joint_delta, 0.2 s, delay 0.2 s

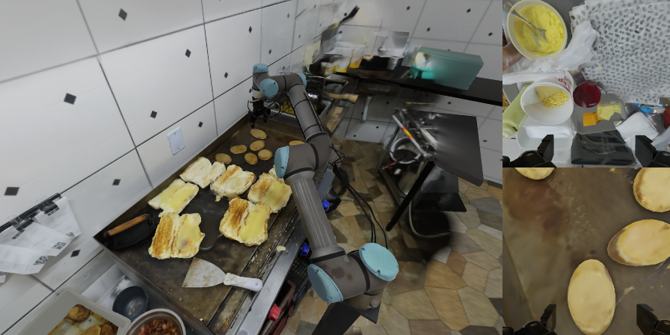R joints 48 -24 0 -67 -90 -25, 719 -984 229, 1 -1 -100, 29 96 -1, 87. L joints 73 -126 111 -104 -81 -16, 377 575 431, 51 0 -86, -3 100 -1, 87. Camera 147 8 904, 40 -64 -65, -85 -53 1

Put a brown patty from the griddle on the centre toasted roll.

R500513506489500474493
